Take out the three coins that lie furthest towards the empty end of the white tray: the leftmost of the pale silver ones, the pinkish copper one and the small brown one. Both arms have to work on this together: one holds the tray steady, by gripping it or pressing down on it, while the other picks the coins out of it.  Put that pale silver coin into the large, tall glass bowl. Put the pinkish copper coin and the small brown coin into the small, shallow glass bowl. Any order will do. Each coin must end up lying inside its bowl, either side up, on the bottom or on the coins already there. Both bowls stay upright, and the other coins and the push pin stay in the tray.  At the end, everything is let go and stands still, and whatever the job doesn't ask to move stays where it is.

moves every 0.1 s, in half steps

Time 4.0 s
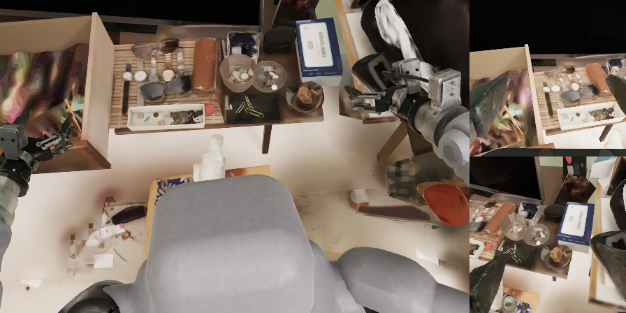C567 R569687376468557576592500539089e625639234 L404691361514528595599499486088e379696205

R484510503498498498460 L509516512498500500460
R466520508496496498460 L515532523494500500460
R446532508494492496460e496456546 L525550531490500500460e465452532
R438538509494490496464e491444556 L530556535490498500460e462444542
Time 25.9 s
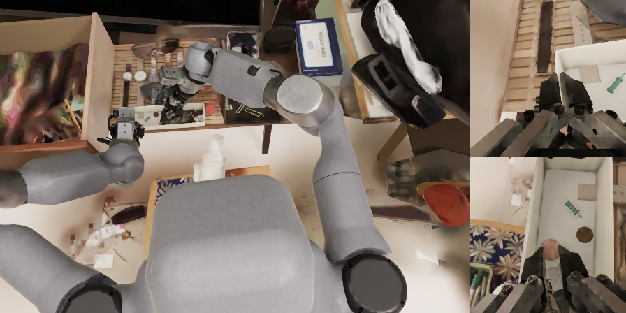C567 R443784401451586487473500596015e541681354 L419778406482560578597522505005e375676306

R504508500500500498491
R506506500500500498495
R506506500500500500495
R504508500500500500495
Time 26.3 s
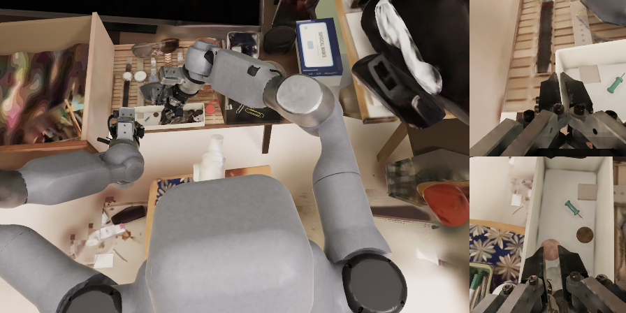C567 R443784401451586487473500596015e541681354 L419778406482560578597522505005e375676306

R506508500500500498504
R506506498
R504506500
R504508500
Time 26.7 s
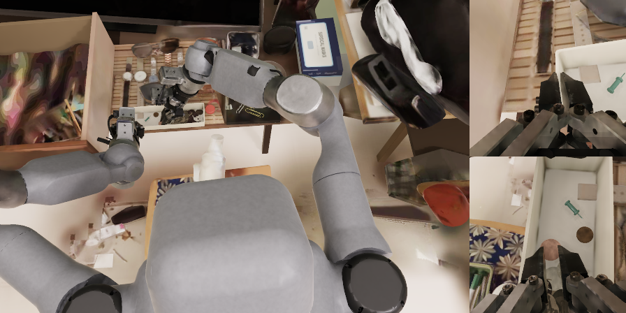C567 R443784401451586487473500596015e541681354 L419778406482560578597522505005e375676306

R504508500
R504506498
R504506498
R504508498
R506508498
R506506498
R506506498
R504508498
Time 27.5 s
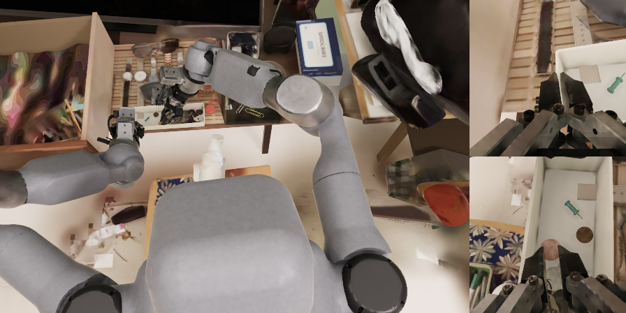C567 R443784401451586487473500596015e541681354 L419778406482560578597522505005e375676306

R504490502
R502474504
R510446508
R520428509
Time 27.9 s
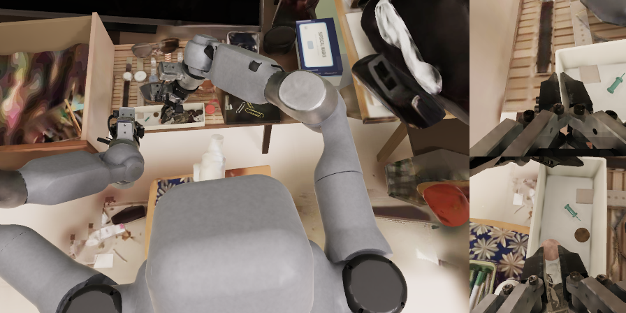C567 R445777402452587486473500596015e543677354 L419778406482560578597522505005e375676306

R543440514500504502500
R557460513500508502500
R571484511500510500500
R572492509500508500500e574492499
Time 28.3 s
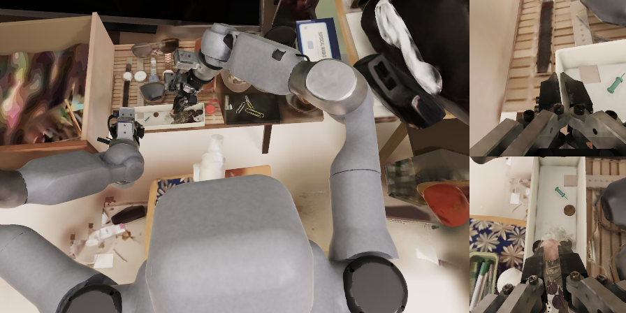C567 R456770404451587489478500598015e555670354 L419778406482560578597522505005e375676306

R572498507500508500500e570498497
R568498509498510500500
R571498511498508500500
R571498515500508500500
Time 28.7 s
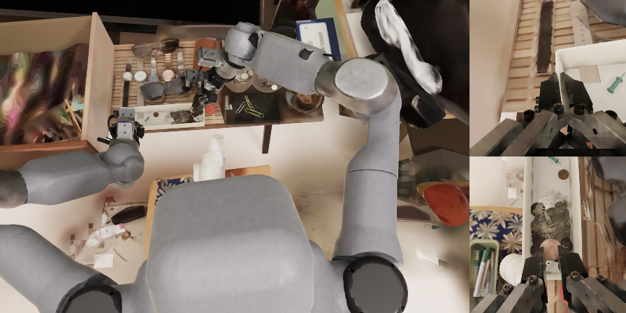C567 R470770407450586492484500599015e567669353 L419778406482560578597522505005e375676306

R573500517500510500500
R571500517500510500500
R571500517500510500500
R573500519502510500500
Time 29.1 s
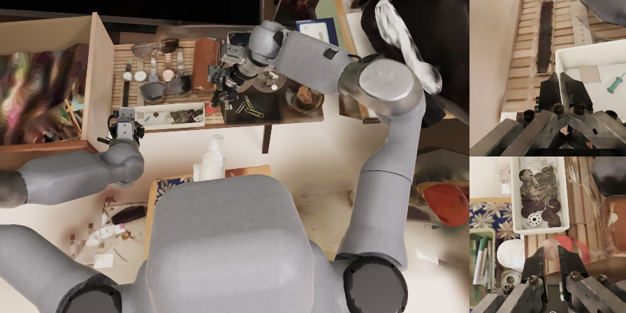C567 R483770410450586495490501600015e577668351 L419778406482560578597522505005e375676306

R573500519502508500500
R571500519500508500500e533484486
R571500519500510500500e531484487
R575500521500510498500
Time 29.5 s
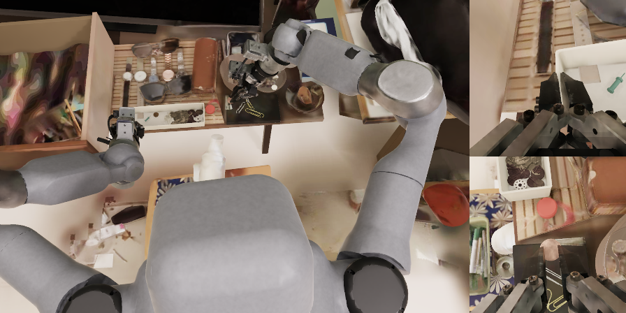C567 R499770414450586498497500600015e585666348 L419778406482560578597522505005e375676306

R573500519500510498500
R569500527500510500500
R568500533500510500500
R568502535500510500500
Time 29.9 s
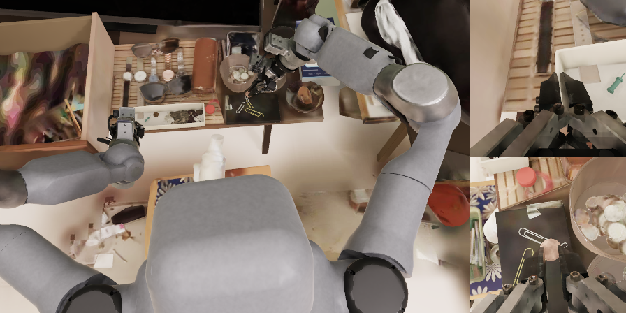C567 R510770418450587501503500600015e590666346 L419778406482560578597522505005e375676306

R560504543500510500500
R554504554500512500500
R547504558500512500500e478508511
R539504560500510500500e465512518
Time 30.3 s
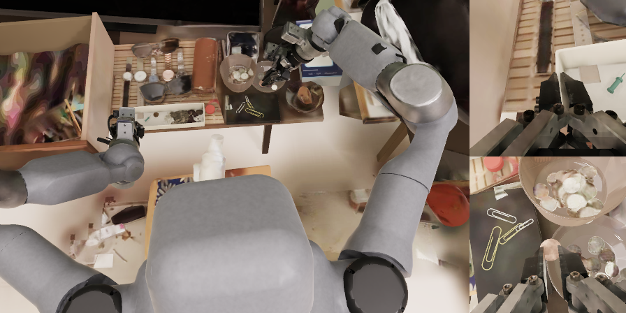C567 R522770429449586505511501599015e589668347 L419778406482560578597522505005e375676306

R539508564502508496500
R533508561502508498500
R518506539500506500500
R507518526
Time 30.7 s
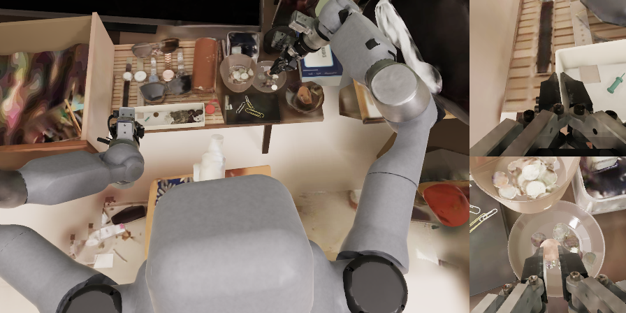C567 R528771438451587507515500599015e582672349 L419778406482560578597522505005e375676306

R499528520500502500500
R497532514
R499524512500502500500
R498516510
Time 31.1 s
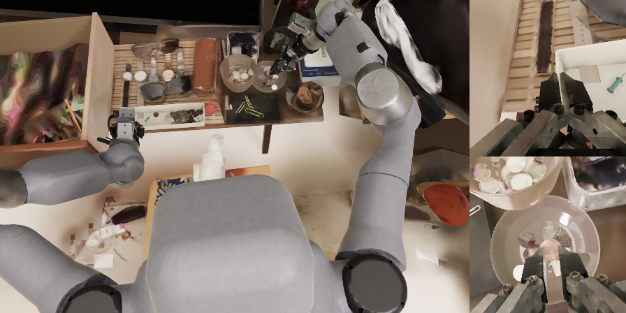C567 R528776442451587508516500599015e577678351 L419778406482560578597522505005e375676306

R496514504
R494514500
R492514500
R492514502
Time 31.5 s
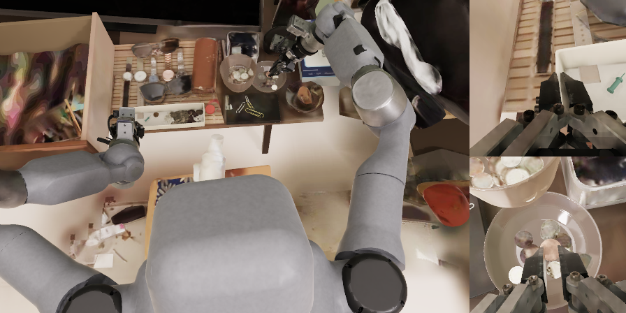C567 R527779442451587508516500599015e576681351 L419778406482560578597522505005e375676306

R492514502
R496508500
R496504498
R498500500
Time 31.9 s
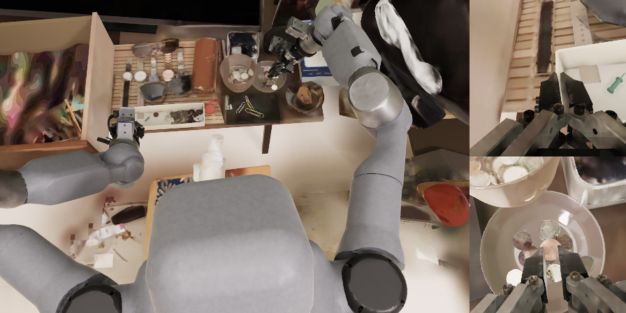C567 R527781442451587508516500599015e574682352 L419778406482560578597522505005e375676306

hold
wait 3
R498500500500500500514
R498500500500500500508
R498500500500500500505
